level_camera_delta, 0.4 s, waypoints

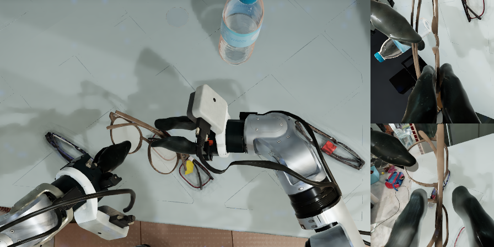R -38 703 194, -97 24 9, 16 28 95, 22. L -91 689 167, 53 54 65, -67 74 -7, 3. Camera 847, 0 96 29, 100 0 0

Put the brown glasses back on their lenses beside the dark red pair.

R497503497500505508497 L500500500500500500497
